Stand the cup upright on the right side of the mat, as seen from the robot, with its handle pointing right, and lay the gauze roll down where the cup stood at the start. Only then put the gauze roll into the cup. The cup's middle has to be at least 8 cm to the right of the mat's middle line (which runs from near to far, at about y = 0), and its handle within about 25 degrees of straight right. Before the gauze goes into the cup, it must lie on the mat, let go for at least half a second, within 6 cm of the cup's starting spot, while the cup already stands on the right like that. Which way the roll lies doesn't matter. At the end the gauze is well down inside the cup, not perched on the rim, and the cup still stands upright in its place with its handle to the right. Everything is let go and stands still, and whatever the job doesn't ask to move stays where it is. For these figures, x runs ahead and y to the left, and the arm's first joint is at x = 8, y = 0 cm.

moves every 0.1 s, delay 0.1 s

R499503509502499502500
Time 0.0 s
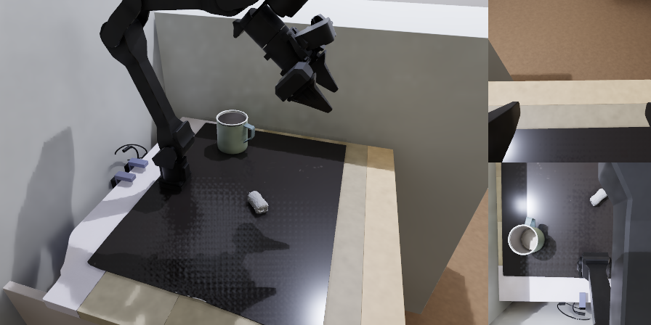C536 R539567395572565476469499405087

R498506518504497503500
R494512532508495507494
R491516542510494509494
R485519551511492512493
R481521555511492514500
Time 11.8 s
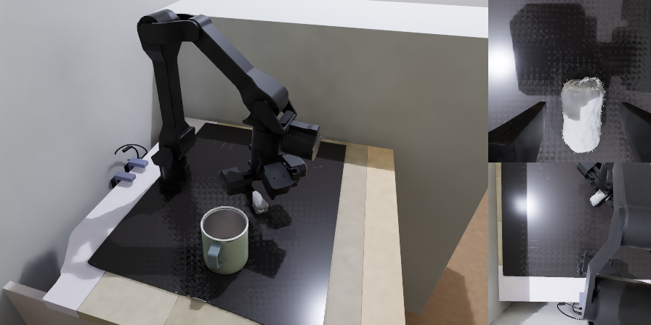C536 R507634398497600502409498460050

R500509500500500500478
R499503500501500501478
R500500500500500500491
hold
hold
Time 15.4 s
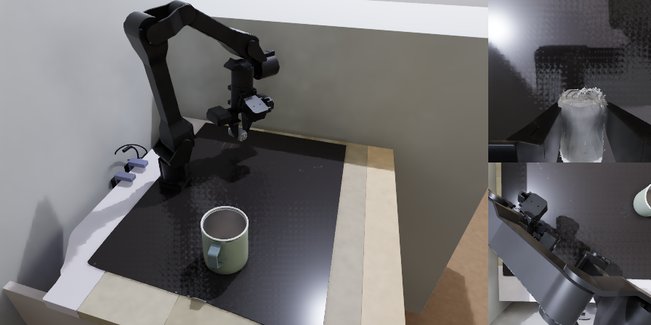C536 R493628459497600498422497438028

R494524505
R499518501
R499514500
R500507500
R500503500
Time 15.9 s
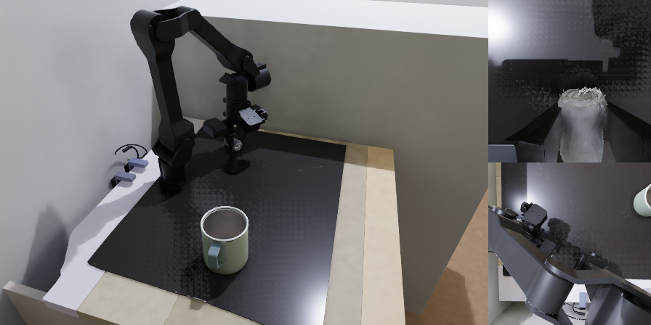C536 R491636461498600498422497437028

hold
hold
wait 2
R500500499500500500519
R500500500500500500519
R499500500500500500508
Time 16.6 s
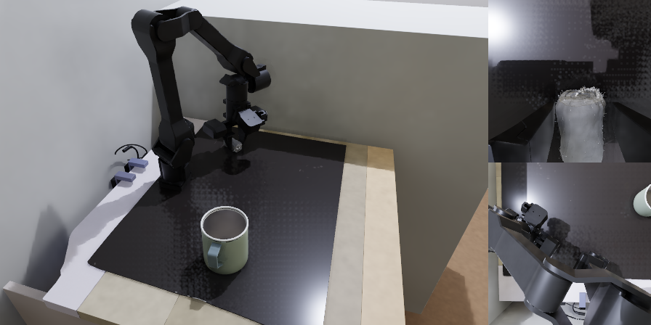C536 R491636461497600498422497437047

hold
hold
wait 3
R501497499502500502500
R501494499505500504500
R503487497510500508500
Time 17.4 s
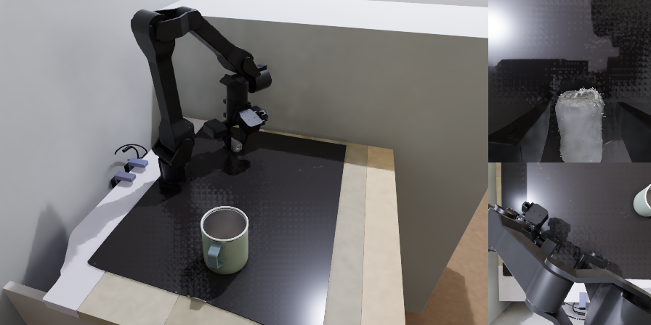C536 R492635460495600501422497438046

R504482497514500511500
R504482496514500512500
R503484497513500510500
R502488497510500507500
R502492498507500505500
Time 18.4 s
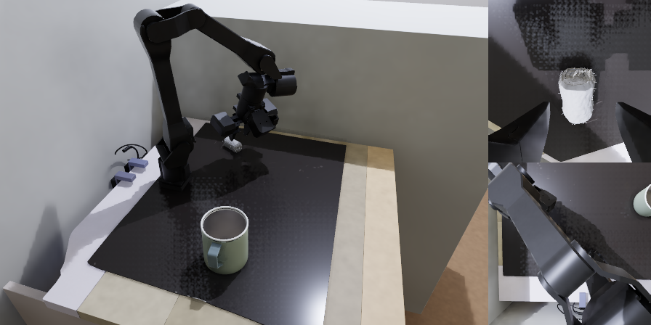C536 R493626459476594525422497437046

hold
R499507502500499500500
R498514504
R498520504500498501500
R498521505
R498517504500498500500
R499512503
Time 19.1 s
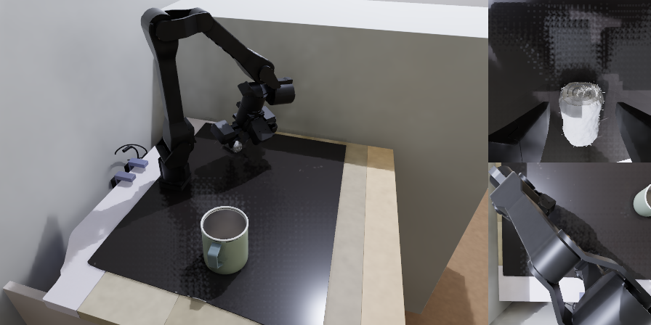C536 R492635461476594525424498435046

R500506501500499500483
R500503501500500500483
R499501501500500500494
R499501500
hold
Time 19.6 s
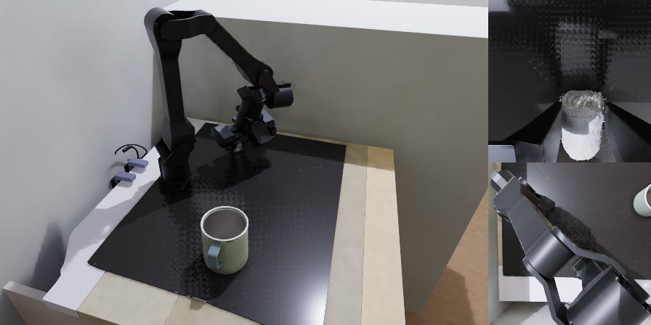C536 R492636461476594524424497435028

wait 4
R500496500
R500492500
R501485501
R500480500
R501481500
R500486500
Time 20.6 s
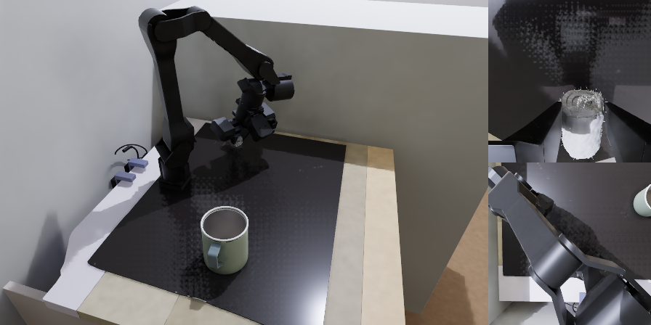C536 R492629461475594524424497435028

R500493500
R501497500
hold
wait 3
R507495495501501497500
R513491489501503495500
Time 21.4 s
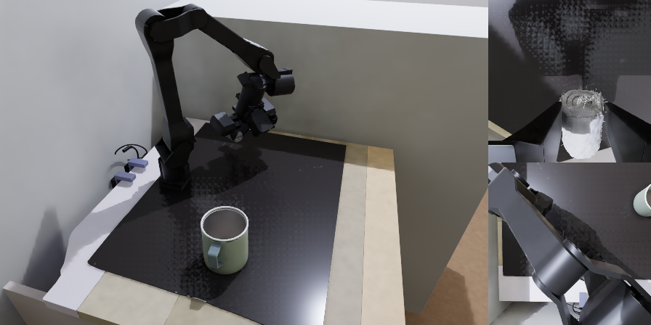C536 R493627460477594525423498436028

R523484478501505491500
R528479469501507488500
R531475459499508485500
R530472453496509484500
R526472448494509484500
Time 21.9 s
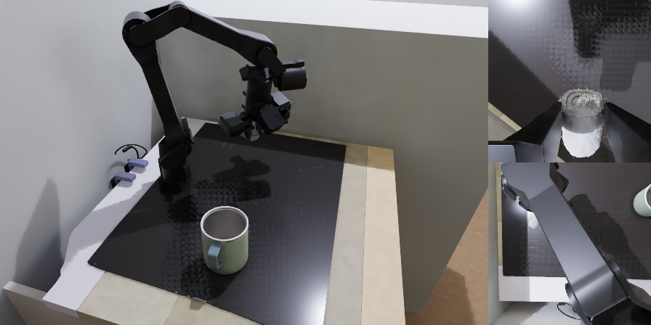C536 R507616444500596527418515445028

R521474445492509485500
R515476443490509487500
R512477441488509488500
R504481439486509490500
R498483437484509492500
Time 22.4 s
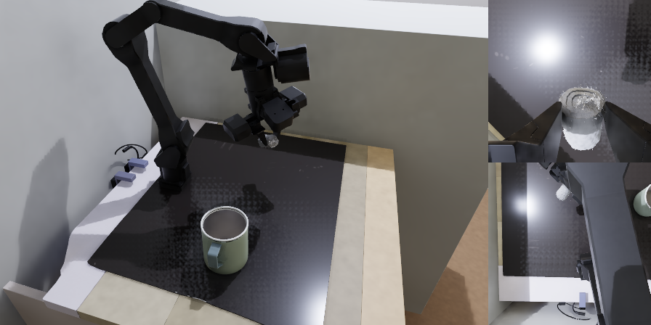C536 R514605416524597508415525454028

R491486438483509495500
R486488438483509496500
R478491440482510499500
R473494442482510501500
R467497447483510505500
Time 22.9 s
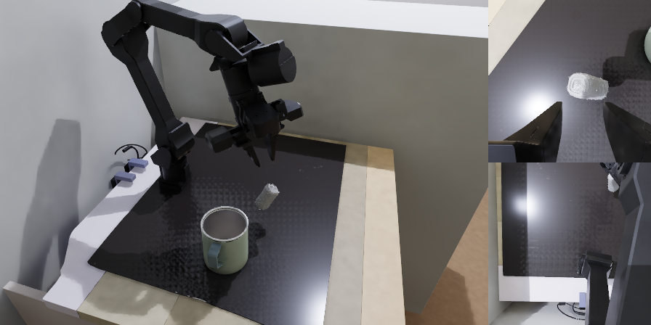C536 R506599386528593475409517462028

R464498450484510506500
R466500461487508507500
R469500469490507507500
R477500480493505505500
R484500487495503504500
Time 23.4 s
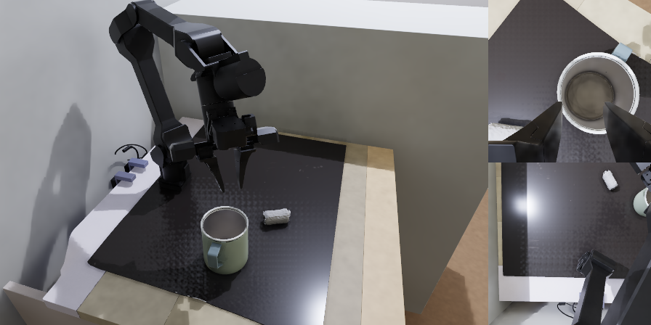C536 R490599367514588454404501472028

R493501494498501502500
R497501498
hold
hold
hold
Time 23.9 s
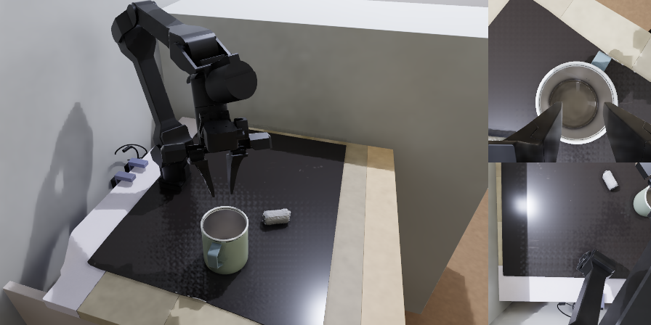C536 R489599366512587452404498472028

R505503503502494503500
R510505506503488506500
R519510511506477510506
R525513514509470513506
R529515518510463516509
R530516521511460516505
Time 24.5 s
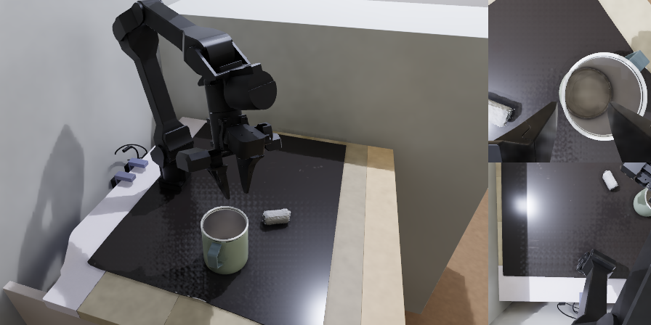C536 R498604372513594469424489436036

R529516524510458515508
R527516525510458515500
R524515525510461513508
R522514523509463511505
R517512520508470509505
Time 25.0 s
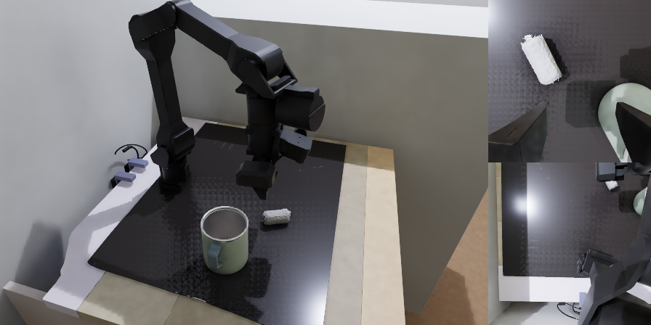C536 R511612383504600494486494401049

R514509518507475507500
R509506512504483505500
R506505508503488504500
R503502503501495502500
hold
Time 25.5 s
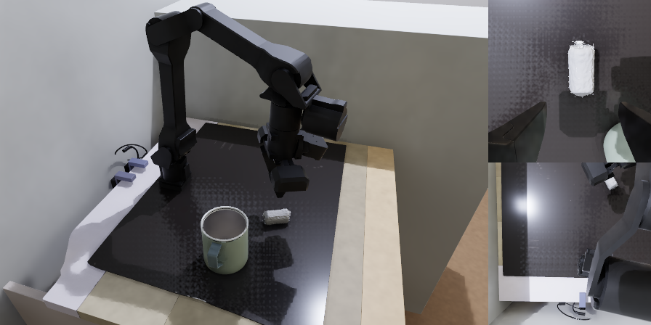C536 R515615389496600502515502401050

hold
hold
R505510500500500507500
R509520499499500513500
R515530499497500520500
R517536499496500524500
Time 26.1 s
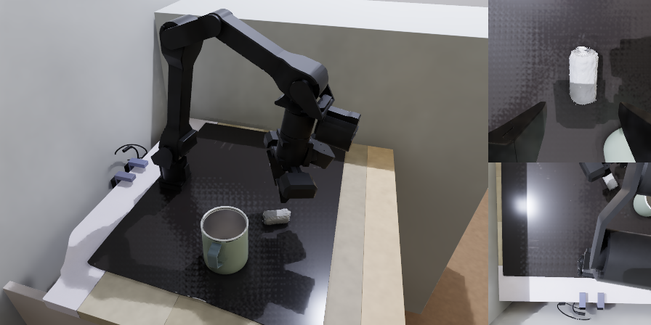C536 R519621389481598500515503401050

R510536498496499518496
R500533498498500510500
R496525498499500504500
R495518499
R496509500500500500481
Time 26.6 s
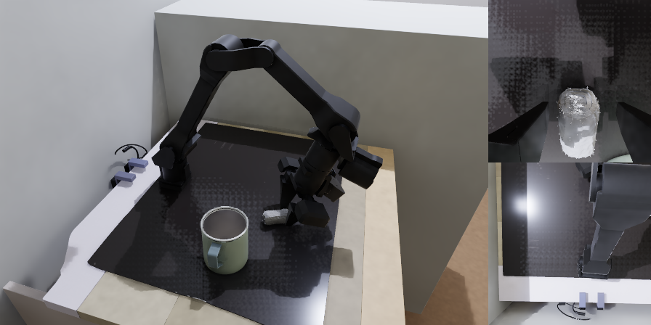C536 R520636388463593497515502401046

R498503500500500500482
R501500500500500500495
R501500499500500500505
hold
hold
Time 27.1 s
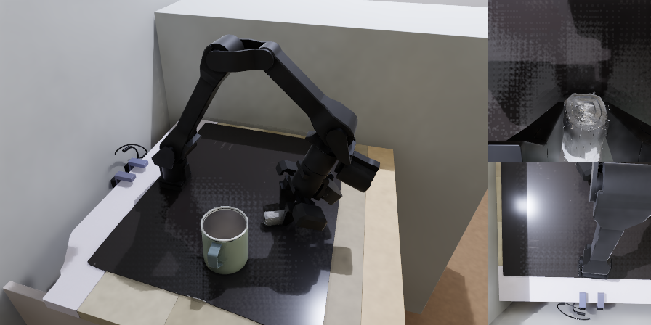C536 R519637388463593497515502401026

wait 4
R500496501
R500492500
R500485500
R500480500
R501482500
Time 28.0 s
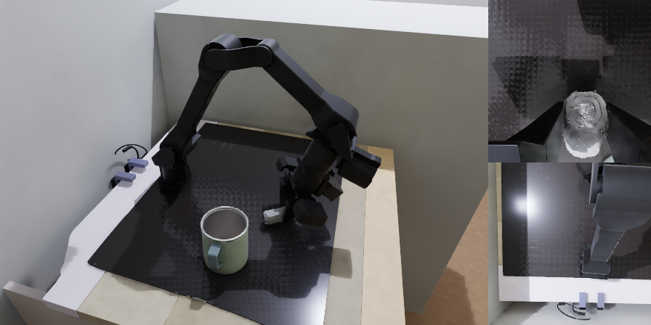C536 R519632388463593497515503401026

R500485500
R500492500
R500497500
hold
hold
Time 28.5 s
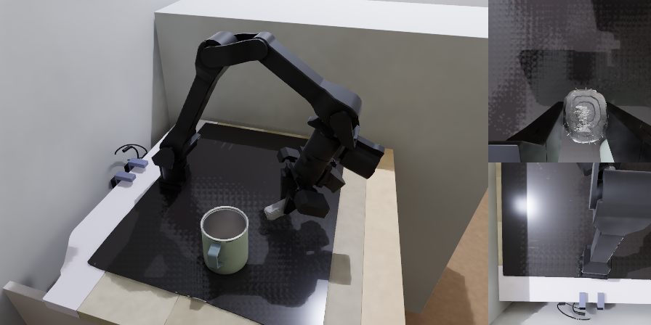C536 R519628388463593497515503401026

hold
hold
hold
hold
hold
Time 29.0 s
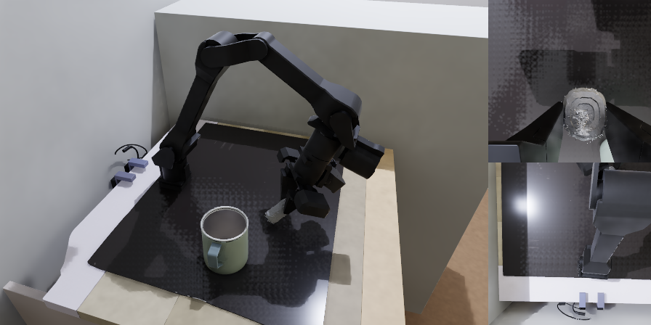C536 R519628388463593497515503401026

hold
hold
hold
hold
hold
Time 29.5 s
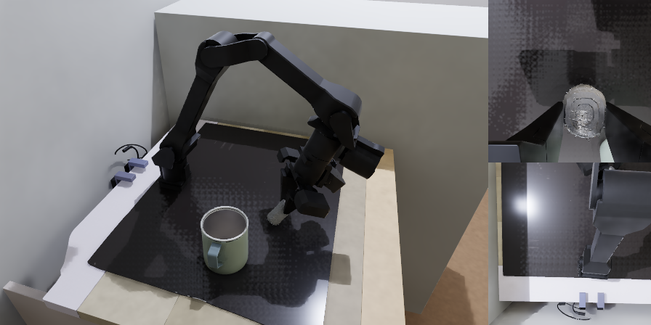C536 R520628388463593497515502401026

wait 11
R505503500
R509506501
R511509502
R511511502
R508513501
R506514501
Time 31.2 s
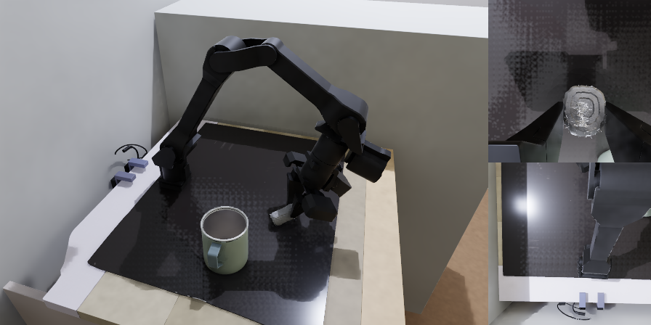C536 R524633389463593496516502401026

R503513501
R502511501
R500507500500500500520
R500502500500500500520
R500501501500500500509
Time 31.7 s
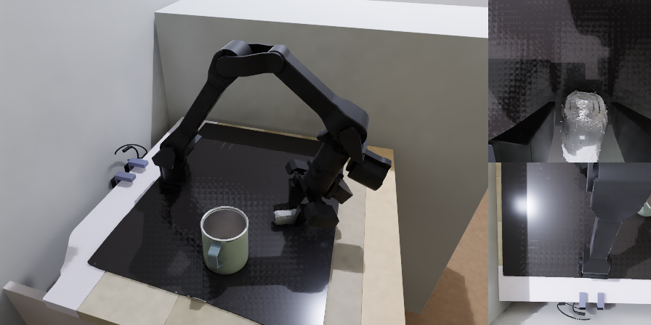C536 R525637389463593496516502401049

hold
hold
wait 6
R496500499
R493500498
R492500498
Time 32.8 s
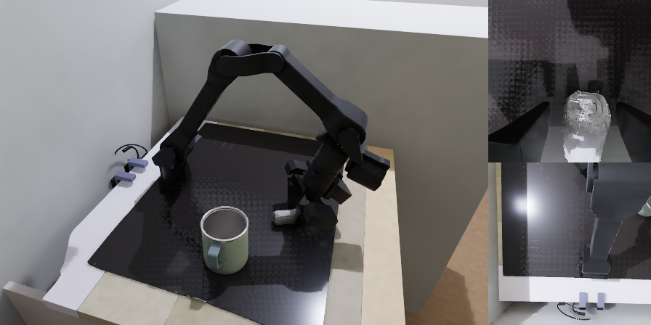C536 R523637389463593496515502401046

R493500498
R497500499500500500481
R499500500500500500481
R500500500500500500492
hold
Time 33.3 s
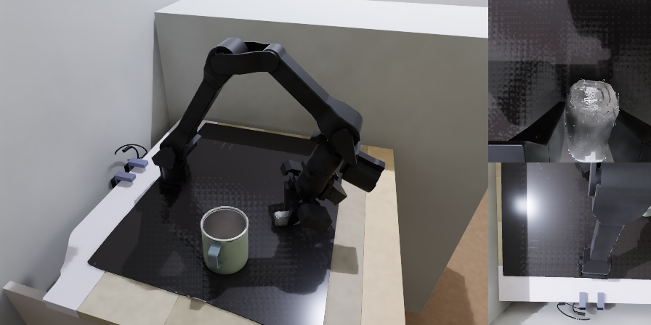C536 R522637388463593497515502401026

hold
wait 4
R500495500
R501491500
R501483500
R501477500
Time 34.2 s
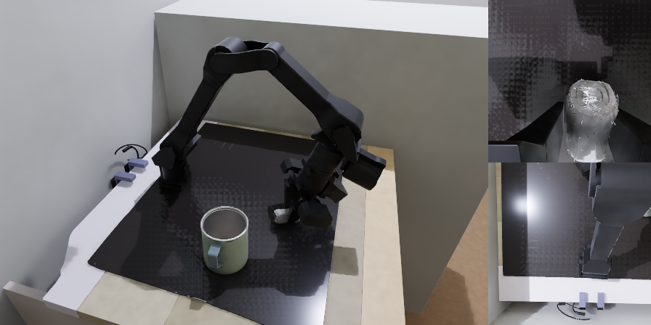C536 R522634388463593497515503401026

R500479500
R501483499
R501492500
R501497500
hold
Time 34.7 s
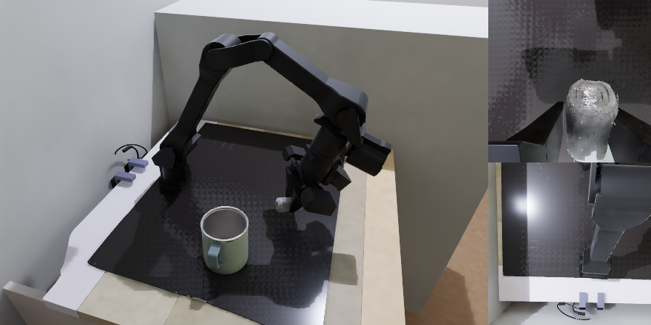C536 R522627388463593497515502401026

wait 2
R500507499
R500514499
R500520500
R500523501
R500519500
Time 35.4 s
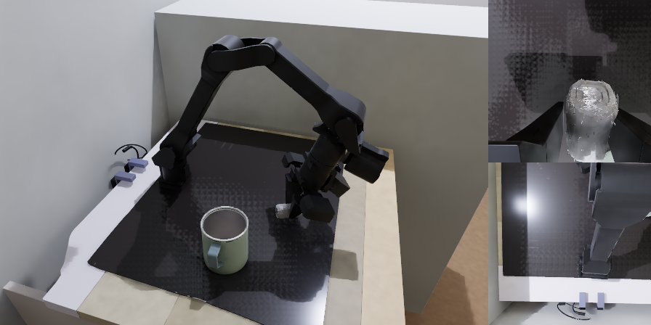C536 R522634388463593497515502401026

R500514500
R500507500
R499502500
R499500500500500500528
R500500500500500500528
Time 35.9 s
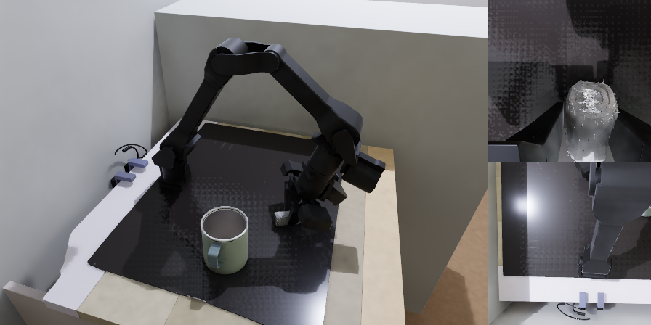C536 R522637388463593497515502401049

R500500500500500500515
hold
hold
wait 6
R501499499500500500496
R502498497
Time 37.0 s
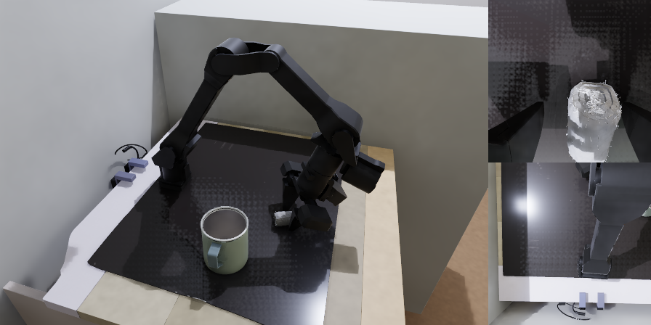C536 R522637388463593497515502401049

R503498496500500500495
R503499497
R501500499500500500479
R500500499500500500484
R500500500500500500492
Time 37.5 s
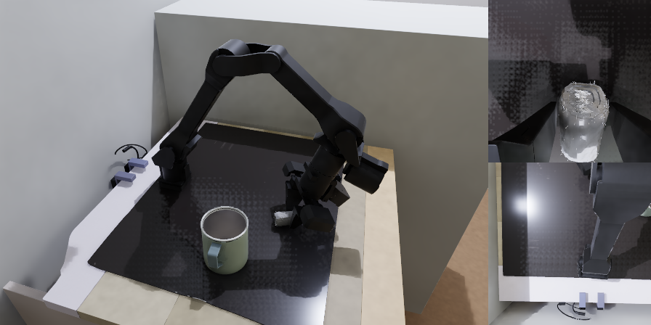C536 R523637387463593497515502401024

hold
hold
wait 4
R500496500
R500492500
R499483500
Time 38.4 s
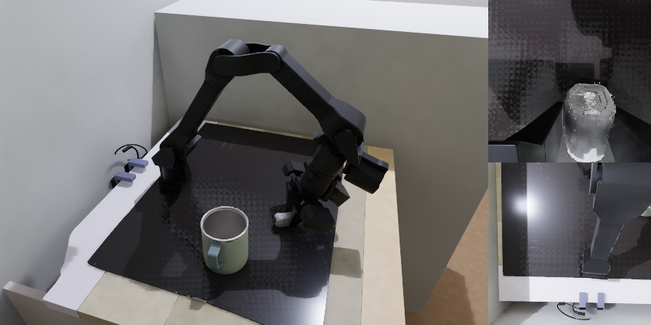C536 R523635387463593497515502401027

R499477500
R500479500
R500484500
R500492500
R500497500
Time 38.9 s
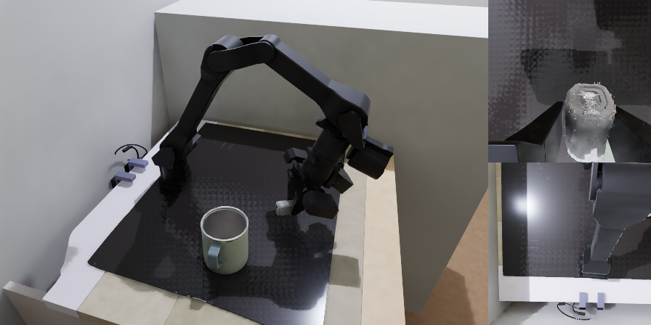C536 R523627387463593497515502401027

hold
hold
R497491496499502496500
R494481493498504492500
R486466485495511484500
R479457480494516478500
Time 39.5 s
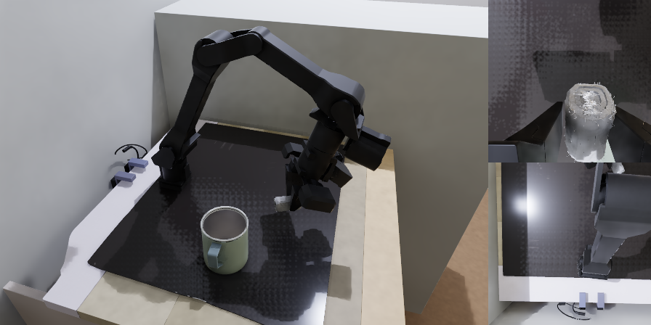C536 R520620384473596495509498400027

R468456473492523472500
R460459469492528469500
R453469470492532468500
R450477473492533468500
R454487481493529473500
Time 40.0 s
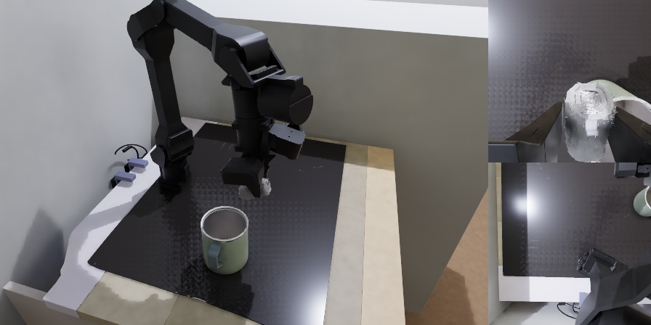C536 R500601370519596482456492410027

R459492486494525477500
R472498492496518484500
R480500495498513488500
R492499498499505494500
R497500500
